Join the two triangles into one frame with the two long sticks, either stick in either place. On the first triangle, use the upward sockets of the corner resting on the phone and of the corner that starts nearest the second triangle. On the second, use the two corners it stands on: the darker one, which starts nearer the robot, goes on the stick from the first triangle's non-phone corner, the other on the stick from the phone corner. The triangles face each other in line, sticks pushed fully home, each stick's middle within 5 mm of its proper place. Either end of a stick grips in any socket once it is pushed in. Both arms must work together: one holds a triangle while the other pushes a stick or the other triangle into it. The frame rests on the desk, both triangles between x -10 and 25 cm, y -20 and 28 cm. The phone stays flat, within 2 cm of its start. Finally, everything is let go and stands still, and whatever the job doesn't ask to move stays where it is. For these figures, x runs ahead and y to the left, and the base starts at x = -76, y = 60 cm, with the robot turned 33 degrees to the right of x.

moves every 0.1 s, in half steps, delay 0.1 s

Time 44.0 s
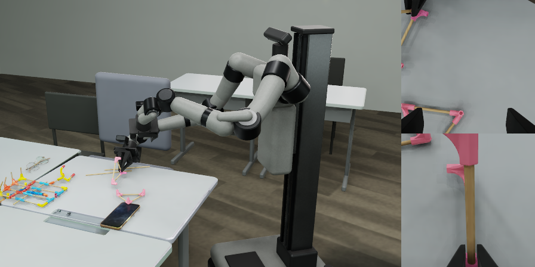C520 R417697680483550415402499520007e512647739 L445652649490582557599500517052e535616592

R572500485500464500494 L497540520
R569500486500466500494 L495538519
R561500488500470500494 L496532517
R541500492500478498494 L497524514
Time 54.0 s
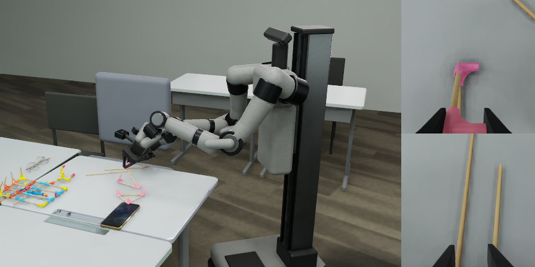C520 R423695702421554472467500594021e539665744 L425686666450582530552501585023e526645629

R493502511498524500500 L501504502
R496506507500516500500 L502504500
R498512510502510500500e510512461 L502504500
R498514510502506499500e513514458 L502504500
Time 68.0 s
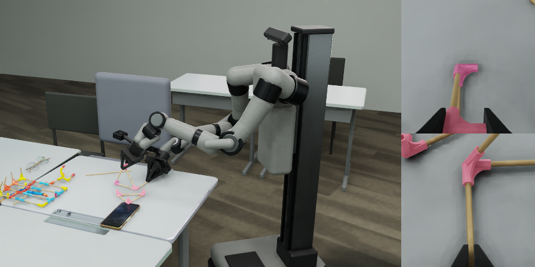C520 R444704669456554428415499552003e542665746 L423686663448582526550503587023e526645629

L507498522505506497490
L509498523505506497490
L509498523505506497490
L509498523505506497490
L508498525505506497490
R495502497500500498498 L508498525505506497490
R492502492500498498498 L508498525505506497490
R492502492 L508500525505506497490
R495502497 L510502527507506498490
R496502501 L512500528507506498490
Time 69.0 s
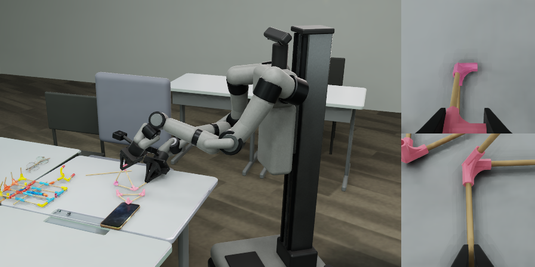C520 R443704668457554427414500551003e540665746 L423686662448582525550505587023e526645629

R498504501 L511502530507506496490
R498504501 L511502530507506496490
R498504501 L511502530507506496490
R498504501 L511502530507506496490
R498504501 L511502530507506496490
R498504501 L511502530507506496490
R495504497 L511502530507506496490
R492504492 L511502530507506496490
R492504492 L511502531507506496490
R495504497 L514502534507506496490
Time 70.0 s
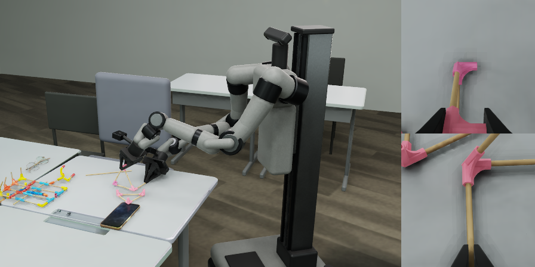C520 R442704667457554427414500551003e540665745 L422685661447581524549506587023e526645629

L514504536507508496490
L516502537509508496490
L516502537509508496490
L516504537510508494490
L515504539508508494490
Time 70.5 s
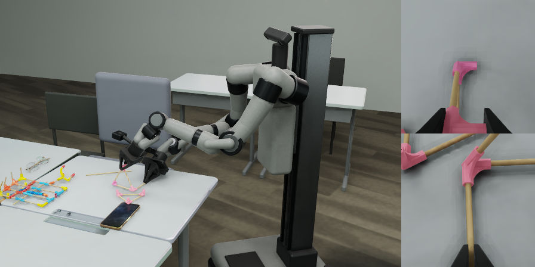C520 R442704667457554427414500551003e539665744 L422685661447581524549506587023e526645628

L513504538508508494490
L515504539510508494490
L515502539509508496490
L516502537509508496490
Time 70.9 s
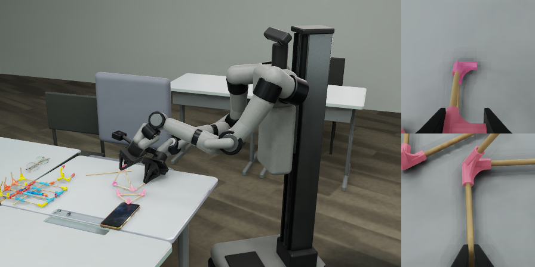C520 R442704667457554427414500551003e539665744 L422685661447582524549506587023e526644629

R501504504 L515502539510508494490
R502504507 L515504539510508494490
R502502509 L515502539510508494490
R502500511 L515504539510508494490
R502500509500502500515 L516504537508508494490
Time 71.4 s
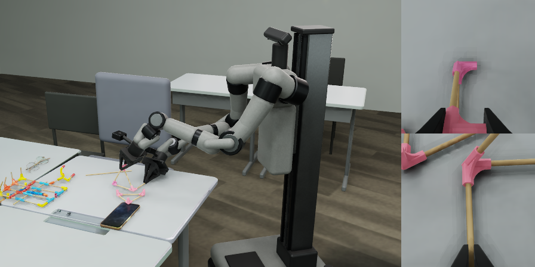C520 R442704667457554427414500551003e539665744 L422685661447581524549506587023e526645629

R501500506500500500515 L514504536507506496490
R501498504500500500512 L514504534507506496490
R499498506 L505500514
R499498506 L504498509
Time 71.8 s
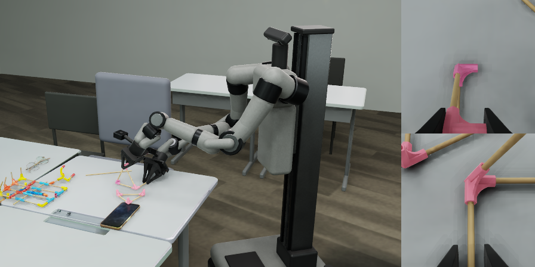C520 R442704667457554427414500551016e540665745 L423686665449581528551502586024e526645629

R499498504 L504498509
L504498507
L504498507
L504498507
R503490505 L502498507
R504482507 L502498507
R502470515500504500500 L502498507
R495460521500508502500 L502498507
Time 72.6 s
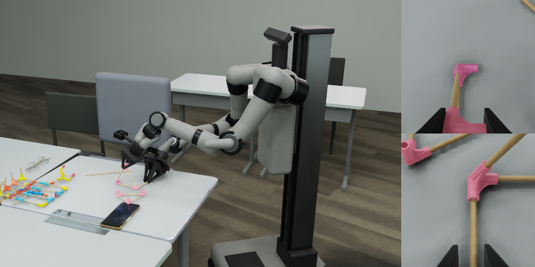C520 R444703668458555428414500550016e540664746 L424686665449581528551502586024e526645629

R470468528500518502500 L502498507
R451482533498528500500 L502498507
R437488536498536500500 L502498507
R434488533498538500500 L502498507
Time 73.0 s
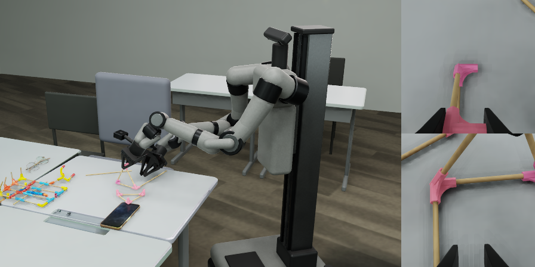C520 R438699674448555435422499562016e540665745 L424686665449581528551502586024e526645629

R430486534498538501500 L502498507
R427484536498538501500 L502498507
R427486536498536501500 L502498507
R427484536500536502500 L502498507
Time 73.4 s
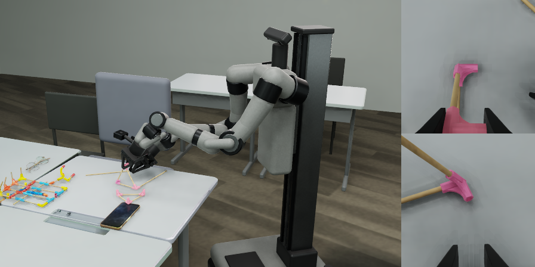C520 R425698682433555450440500580016e537667736 L424686665449581528551502586024e526645629

R432484535500536502500 L502498507
R441484529500532502500 L502498507
R453488521500524502500 L502498507
R463490518500518502500 L502498507
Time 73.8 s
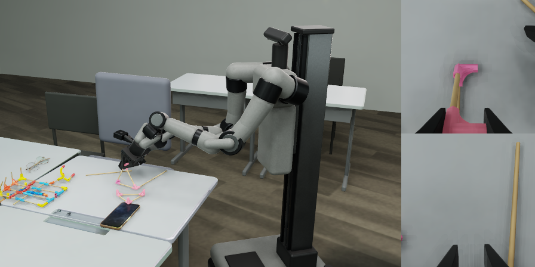C520 R413697688423555466459500591016e532667727 L424686665449581528551502586024e526645629

R467492517500516502500 L502498507
R472490514500514502500 L502498507
R475490510500512502500 L502498507
R479488509500510502500 L502498507
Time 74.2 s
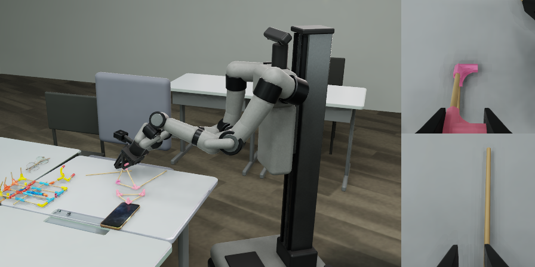C520 R408697692421555474469500595016e529666723 L424686665449581528551502586024e526645629

R482490508500510502500 L502498507
R486492505500506502500 L502498507
R486496505500506502500 L502498507
R485498509500506502500 L502498507
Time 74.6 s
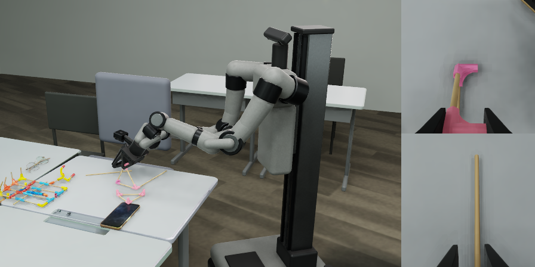C520 R406697693420555477473500596016e527665720 L424686665449581528551502586024e526645629

R486498507500506500500 L502498507
R489492503 L502498507
R494490500 L502498507
R496492501 L502498507
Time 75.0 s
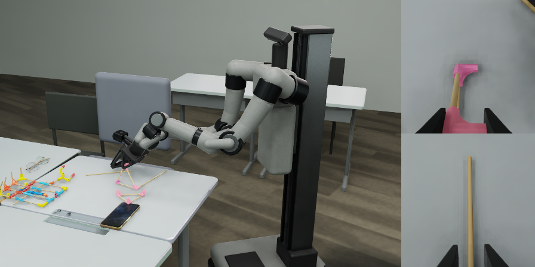C520 R404698694419555479475501597016e526664719 L424686665449581528551502586024e526645629

R496494501 L502498507
R496494501 L502498507
R498496501 L502498507
R498496501 L502498507
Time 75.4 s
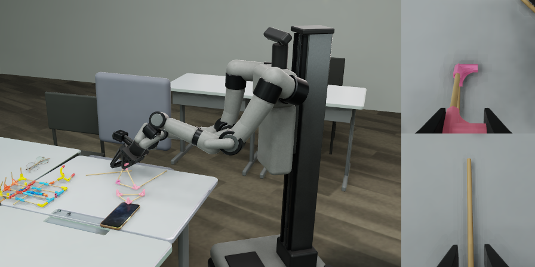C520 R404697694419555480476500597016e526664719 L424686665449581528551502586024e526645629

L502498507
L502498507
L502498507
L502498507
L502498507
R492502498 L502498507
R484506496 L502498507
R471510493500500502507 L502498507
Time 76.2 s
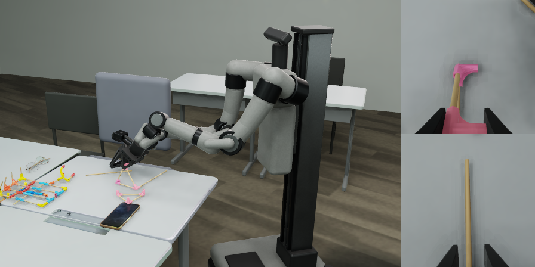C520 R403698694419555480476500597016e524664718 L424686665449581528551502586024e526645629

R464510489500500502507 L502498507
R472506489500500502505 L502498507
R476502488 L502498507
R480508491 L502498507
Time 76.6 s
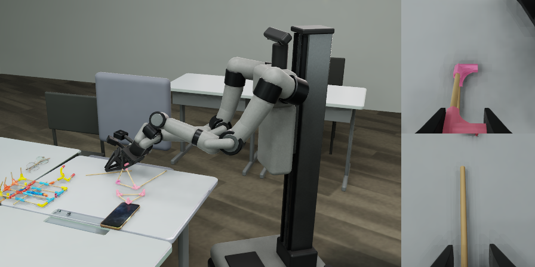C520 R397701693418555482478499597023e519660716 L424686665449581528551502586024e526645629

R483510494 L502498507
R488504491 L502498507
R490502491 L502498507
R494506492 L502498507
